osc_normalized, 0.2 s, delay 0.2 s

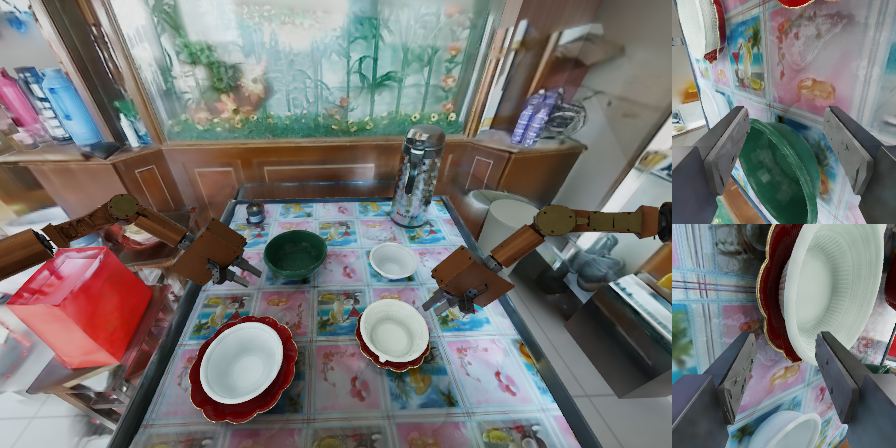R 752 -220 77, -10 59 -80, -10 79 60, 31. L 816 201 105, -1 -70 -71, -1 71 -70, 40. Base. Camera 400 1 597, 78 0 -62, 0 -100 0

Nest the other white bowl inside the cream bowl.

[0.294, -0.064, -0.015, 0.017, 0.002, -0.148, 0.24, 0.001, -0.002, -0.001, 0.000, 0.000, 0.000, 0.06, 0.000, 0.000, -0.001]
